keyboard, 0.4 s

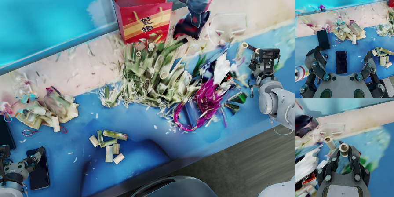R 455 1093 456, -6 34 94, 100 1 6, 26. L -423 969 55, -12 62 78, 98 -3 17, 121. Camera 1148, 0 97 24, 100 0 0

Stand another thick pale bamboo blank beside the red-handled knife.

R> f9 w3 x26
